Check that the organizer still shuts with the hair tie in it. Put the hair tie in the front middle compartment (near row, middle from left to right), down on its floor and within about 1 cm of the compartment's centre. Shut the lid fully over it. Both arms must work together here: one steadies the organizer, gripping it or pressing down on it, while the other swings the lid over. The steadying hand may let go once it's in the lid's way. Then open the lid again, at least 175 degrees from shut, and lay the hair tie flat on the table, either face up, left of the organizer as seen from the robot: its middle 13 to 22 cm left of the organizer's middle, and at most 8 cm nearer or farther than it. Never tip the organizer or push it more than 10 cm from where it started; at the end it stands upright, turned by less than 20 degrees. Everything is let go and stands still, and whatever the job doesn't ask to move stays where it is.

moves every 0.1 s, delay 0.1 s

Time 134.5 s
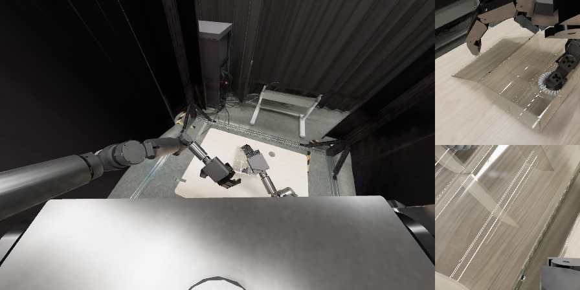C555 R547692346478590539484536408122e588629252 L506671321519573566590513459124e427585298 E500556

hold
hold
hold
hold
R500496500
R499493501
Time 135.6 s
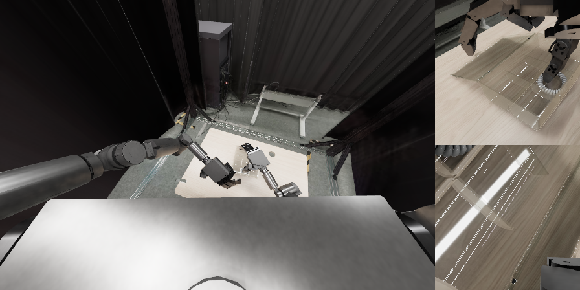C555 R546691348473593523485519403122e587631242 L506671321519573565590513459124e427585298 E500556

hold
hold
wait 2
R500502500
R500504501
R500505501
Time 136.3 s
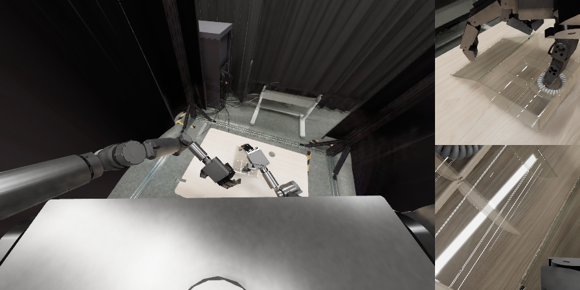C555 R546693348473594521486518403122e588631242 L506671321519573565590513459124e427585298 E500556

R500505500
R500502500
hold
hold
hold
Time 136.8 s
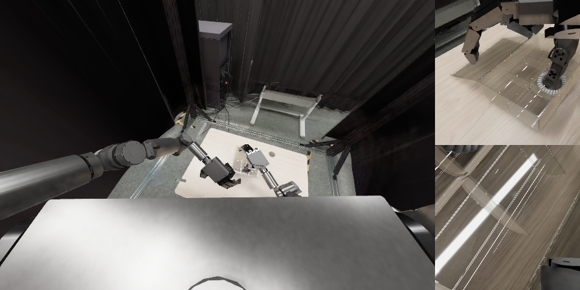C555 R546694348473594521486518403122e588631244 L506671321519573565590513459124e427585298 E500556

R500501500
R500502501
R500502501
R500502501
hold
hold
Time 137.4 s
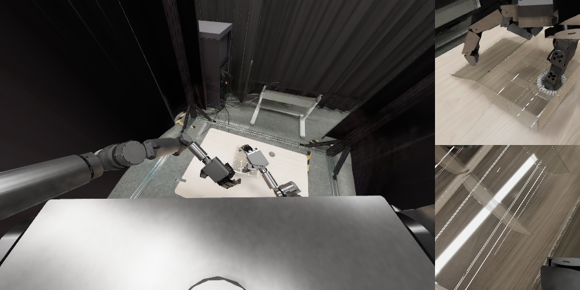C555 R546695348473594521486518403122e588631246 L506671321519573565590513459124e427585298 E500556

hold
hold
R499502501
R499503501
hold
hold
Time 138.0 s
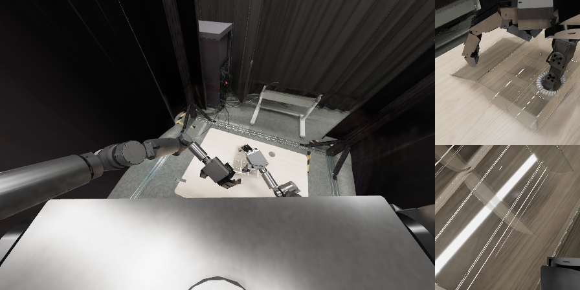C555 R546696348473594521486518403122e588630248 L506671321519573565590513459124e427585298 E500556

hold
hold
R501500502
R502500505
R502500504
R501500502
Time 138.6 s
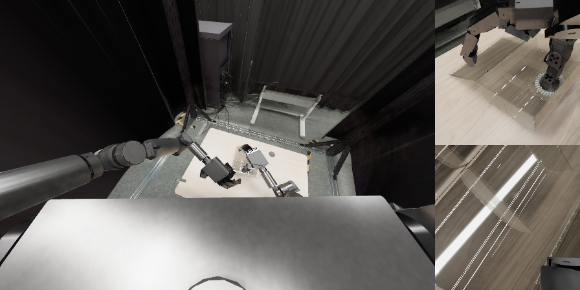C555 R546696349472594521486518403122e588630248 L506671321519573565590513459124e427585298 E500556

R502497501
R504493500
R505493499
R505494499
R505493498
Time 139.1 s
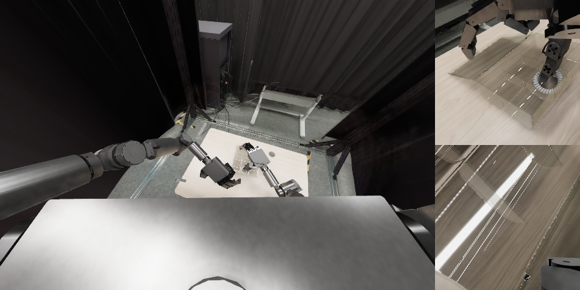C555 R548693350472594522485518403123e589631245 L506671321519573565590513459124e427585298 E500556

R506493497
R506494497
R506493498
R504496498
hold
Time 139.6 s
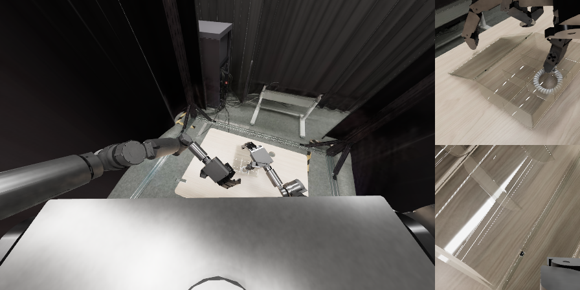C555 R551689349472594522485518403123e590632240 L506671321519573565590513459124e427585298 E500556

hold
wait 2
R499499499501505499500
R498498498502510498500
R495497497502515498500
R495497497503519497500
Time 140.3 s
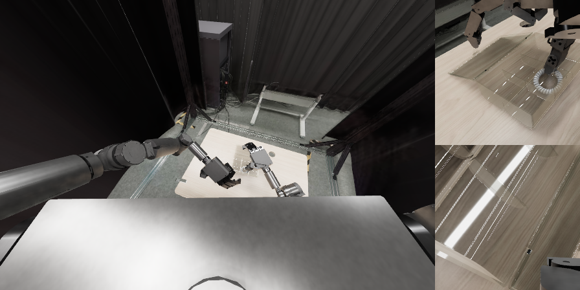C555 R551689348480594528473522406123e584631238 L506671321519573565590513459124e427585298 E500556

R494500498502512499500
R495502499501505501500
R500505500
R500507500
R500504500
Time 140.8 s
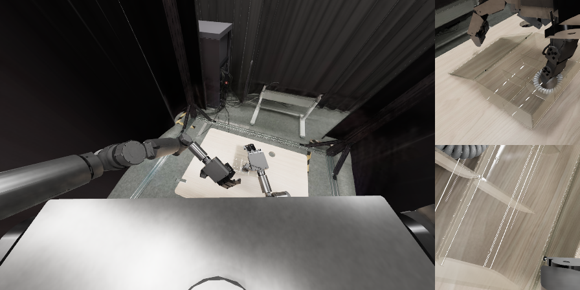C555 R549692347485594532462524411123e573628239 L506671321519573565590513459124e427585298 E500556

hold
hold
hold
R501501501
R502503501
R502503501
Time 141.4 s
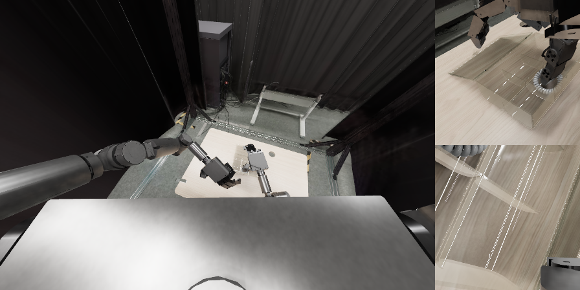C555 R550692347485594532462524411123e574628241 L506671321519573565590513459124e427585298 E500556

R502503501
R502504501
R502504501
hold
hold
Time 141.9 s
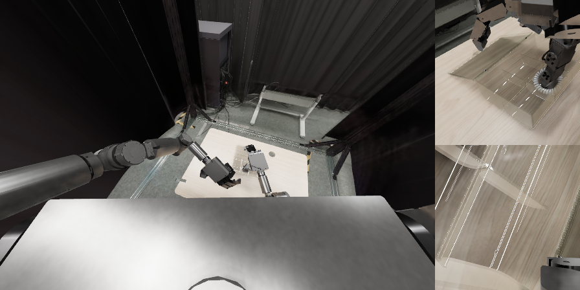C555 R551694348485594532462524411123e576628243 L506671321519573565590513459124e427585298 E500556

hold
hold
R500500500e500501499 L500501500e499499501
R500501500e500502499 L500502500e499500501
R500502501e499503499 L500502500e500500500
R500502501e499504498 L500502500e501500500
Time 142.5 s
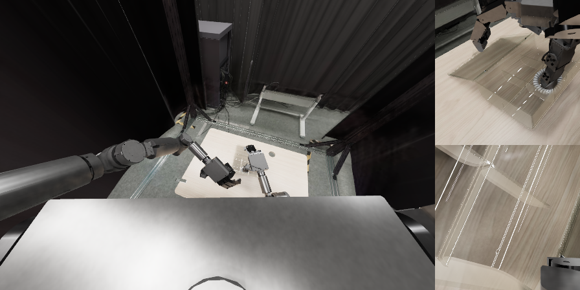C555 R551695348485594532462524411123e576628244 L506671321520573565590513458124e426585298 E500556

R500502500e498505495 L500502500e501499501
R499502500e499503498 L500502500e500500500
Re500501499 Le500499500
Re500501499 Le500499500
Re500501498 Le500500500
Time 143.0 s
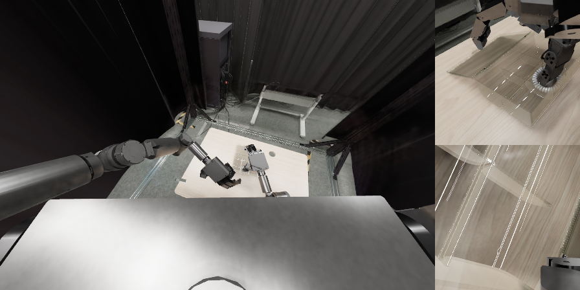C555 R554691349485594532463524411124e579625245 L508668322519573565590513459124e429582298 E500556

Re500501499 Le500500500
hold
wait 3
R502500501
R503500502
R502500502
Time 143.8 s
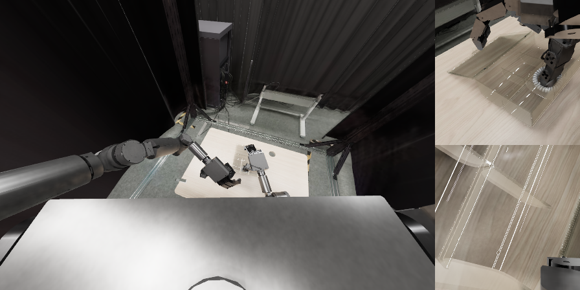C555 R554691350485594532463524411124e579625245 L508668322519573566590513460124e429582298 E500556

R502500502
R502501502
hold
hold
hold
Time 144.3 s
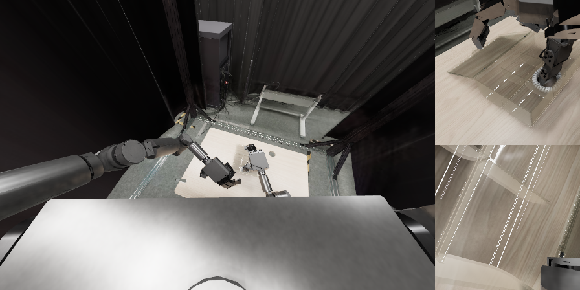C555 R554691350484594532463524410124e580625246 L508668322519573566590513460124e429582298 E500556

hold
R501500500
hold
R501500500
R502500500
hold
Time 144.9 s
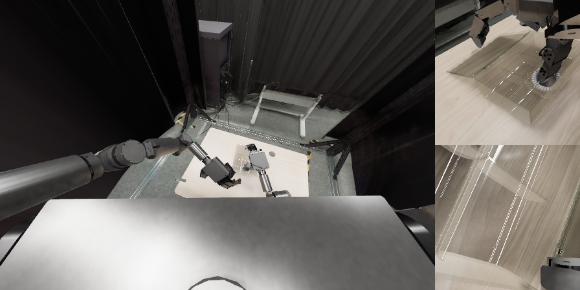C555 R555691351484593532462525411124e580625246 L508668322519573566590513460124e429582298 E500556

hold
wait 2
R500495500e500495499 L500495500e499494501
R500495501e500495499 L500495500e499494501
R500497500e501497499 L500498500e500496500
Re500499499 Le500499500
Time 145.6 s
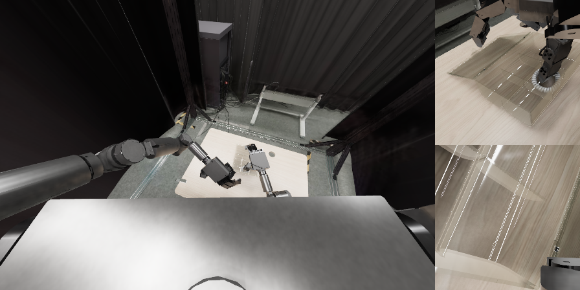C555 R553694350485593532462524411124e577628244 L506671321519573565590513459124e426585298 E500556

Re500499500 Le500498500
Re500499500 Le501498500
hold
hold
hold
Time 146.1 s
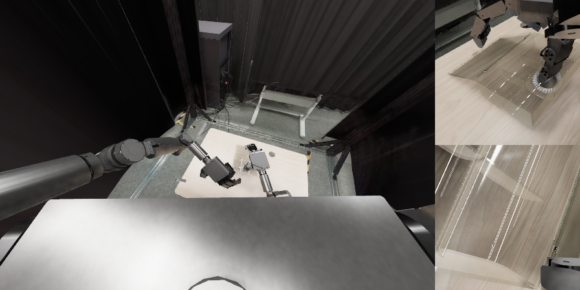C555 R553694349485593532462525411124e577628243 L506671321519573566590513459124e426584298 E500556

hold
R498500499
R496499497
R497496496
R497495496
R498494497
R499493497
R499493497
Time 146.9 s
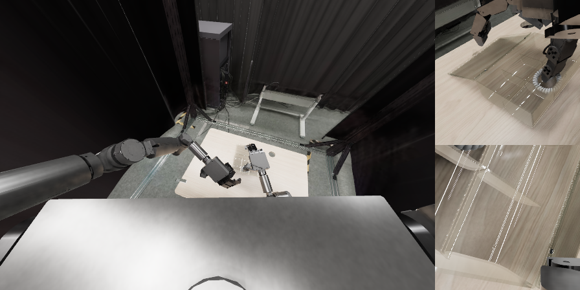C555 R552691348485593532462525411124e575628239 L506671321519573566590513459124e426584298 E500556

R499493497
R499493497
R500493498
R500496499
hold
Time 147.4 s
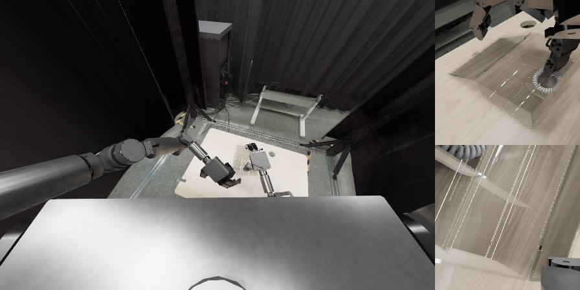C555 R551688347485593532462525411124e574628234 L506671321519573566590513459124e426584298 E500556

hold
hold
R497501501498494501500
R494501502497489502500
R493502503497483502500
R491503504496478503500
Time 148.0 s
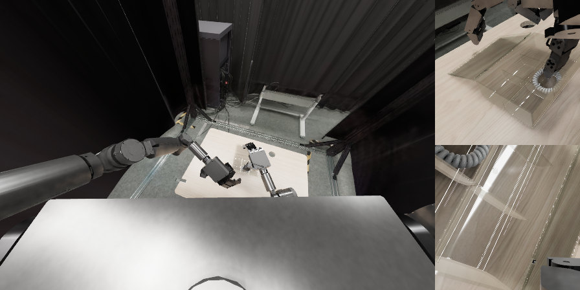C555 R548688347476594525476519405124e581630235 L506671321519573566590513459124e426584298 E500556

R494503503497483501500
R497501502498489500500
R498501494499494500500
R501500489
R500500485
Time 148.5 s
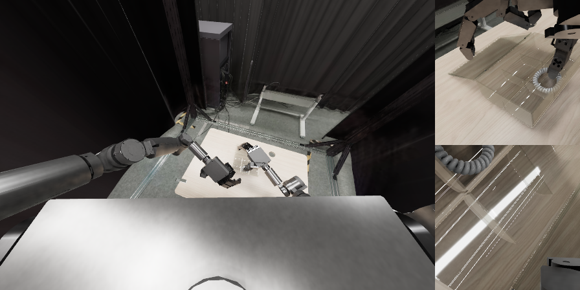C555 R545689346470594517494516401124e595632239 L506671321519573566590513459124e426584298 E500556

R500500483
R500500482
R500500482
R500500482
R500500482
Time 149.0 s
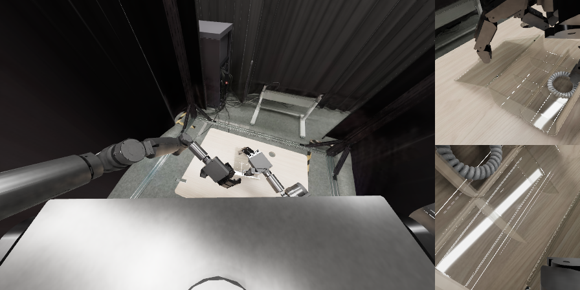C555 R545689336470594517494516401122e596632230 L506671321519573566590513459124e426584298 E500556

R500500482
R500499483
R500500483
R500500482
R500500482
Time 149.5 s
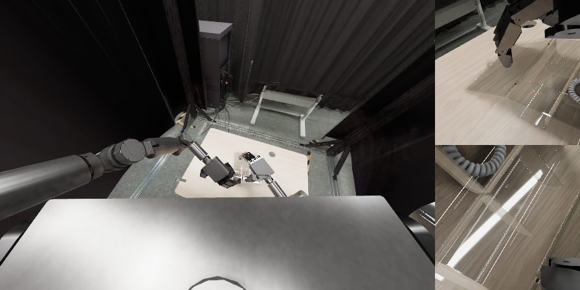C555 R546689327470594516494515401122e595631221 L506671321519573566590513459124e426584298 E500556

R500500482
R500499483e494496484
R500500482e493495484
R500500484
R500499486
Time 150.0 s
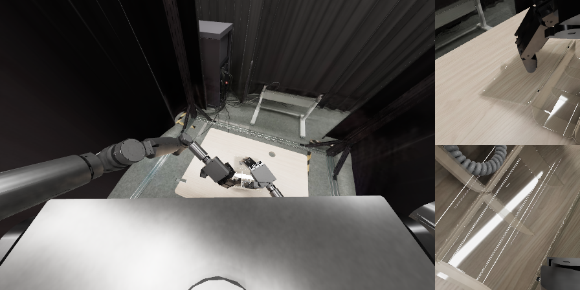C555 R545689317470594516495515401122e594630214 L506671321519573566590513459124e426584298 E500556

R500496496
R499493505
R499483504
R500476501
R501478500
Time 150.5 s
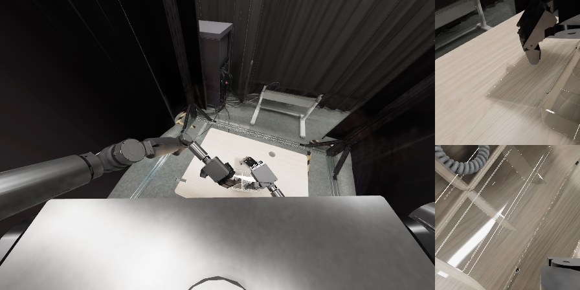C555 R545682317470594517494516401122e596628210 L506671321519573566590513459124e426584298 E500556

R501482500
R500491499
R500498499
hold
hold
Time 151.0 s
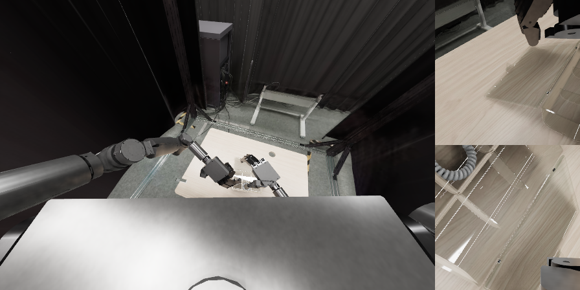C555 R545677317470594517494516401122e598628207 L506671321519573566590513459124e426585298 E500556

hold
L500499500499499499500e499499501
L502499501496496498500e498504499
L503498503492492496500e498511496
L504498503488488494500e498516493
L503498504484484492500e497522490
L500498507482482490500e496527486
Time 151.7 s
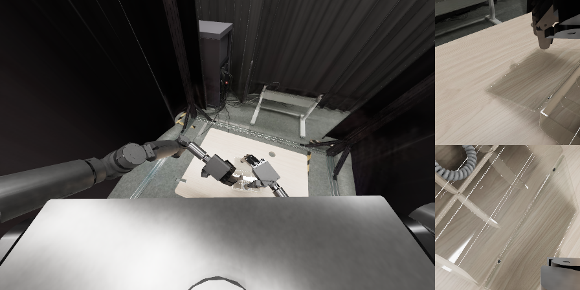C555 R545677317470594517494516401122e598628207 L508670323515582555597499475124e425592295 E500556

L494498509480480488500e495531483
L487500509479479487500e494532480
L478502510478478487500e495535475
L467505508479477487500e495536469
L458506504481477486500e494537463
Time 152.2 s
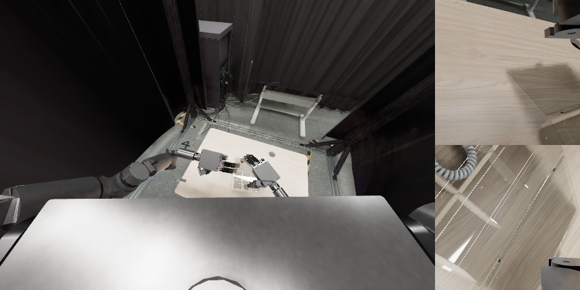C555 R545677317470594517494516401122e598628207 L497670329519595526594475521124e422609283 E500556

L450507498483478486500e492533463
L442509490485480488500e493530460
L437508482488481490500e493527458
L436506473491483492500e494524455
L438504465494486494500e493520456
